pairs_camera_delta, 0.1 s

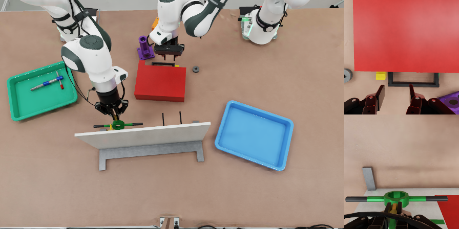R -238 10 922, 2 65 76, 100 -8 4, 15. L -12 -287 1098, -1 40 92, -100 -5 1, 44. Camera 1043, -1 -33 -94

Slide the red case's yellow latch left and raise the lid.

R: position x=+1 y=+4 z=-15 rotation rx=-0.7 ry=+1.2 rz=-0.6 grip=-15 | L: position x=-21 y=+8 z=+9 rotation rx=-2.1 ry=+1.0 rz=-0.3 grip=-1
